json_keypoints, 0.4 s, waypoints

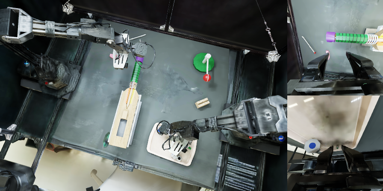R -161 -243 17, -18 -44 -88, 94 -34 -2, 26. L 140 137 141, 9 -18 -98, -99 -14 -6, 60. Camera -204 -40 936, 24 7 -97, 26 -97 0
{"right": {"points": [-140.1, -190.2, 122.1, -183.3, -235.6, 17.2, -139.7, -251.2, 16.2]}, "left": {"points": [129.7, 159.0, 259.0, 100.9, 131.7, 138.9, 180.0, 142.7, 144.1]}}

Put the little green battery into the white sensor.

{"right": {"points": [-139.3, -193.4, 116.9, -182.1, -239.4, 12.1, -138.9, -254.8, 11.3]}, "left": {"points": [129.7, 159.7, 258.7, 100.8, 132.1, 138.6, 180.4, 143.0, 143.9]}}
